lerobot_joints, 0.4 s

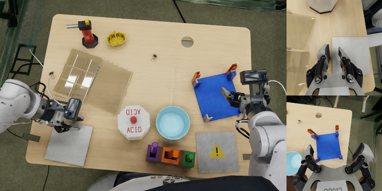R joints -101 -78 95 -128 -76 -5 66, 448 -243 145, 80 13 -59, 16 -99 0, 126. L joints 36 -25 8 -78 84 -51 38, 299 293 29, -15 -71 -69, -99 11 10, 25. Camera 125 50 1030, 29 2 -96, 8 -100 0
{"right_j1.pos": -100.6, "right_j2.pos": -78.5, "right_j3.pos": 94.6, "right_j4.pos": -127.8, "right_j5.pos": -76.4, "right_j6.pos": -5.1, "right_j7.pos": 66.0, "right_grip.pos": 100, "left_j1.pos": 36.3, "left_j2.pos": -24.8, "left_j3.pos": 7.7, "left_j4.pos": -78.2, "left_j5.pos": 84.1, "left_j6.pos": -50.8, "left_j7.pos": 38.4, "left_grip.pos": 20}

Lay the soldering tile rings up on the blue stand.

{"right_j1.pos": -100.6, "right_j2.pos": -78.5, "right_j3.pos": 94.6, "right_j4.pos": -127.8, "right_j5.pos": -76.4, "right_j6.pos": -5.1, "right_j7.pos": 66.0, "right_grip.pos": 100, "left_j1.pos": 34.0, "left_j2.pos": -22.1, "left_j3.pos": 14.4, "left_j4.pos": -81.7, "left_j5.pos": 82.6, "left_j6.pos": -46.5, "left_j7.pos": 37.9, "left_grip.pos": 20}
